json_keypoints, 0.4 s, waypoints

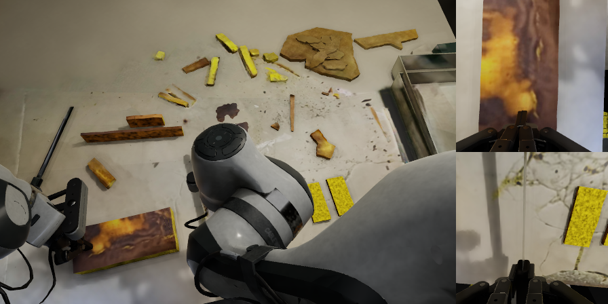R 256 -11 93, -19 -3 -98, 11 -99 0, 17. L 309 325 57, -23 -19 -95, -97 -6 24, 0. Camera 147 21 772, 43 -8 -90, -19 -98 0
{"right": {"points": [278.4, -7.9, 210.7, 253.7, 7.4, 92.8, 257.9, -29.6, 93.0]}, "left": {"points": [336.6, 348.1, 171.6, 299.3, 324.6, 59.6, 319.1, 325.8, 54.6]}}

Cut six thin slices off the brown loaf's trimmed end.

{"right": {"points": [277.3, -2.6, 218.0, 255.5, 5.3, 99.9, 257.7, -14.9, 99.8]}, "left": {"points": [347.0, 345.0, 160.9, 309.8, 318.3, 49.5, 329.5, 319.5, 44.5]}}
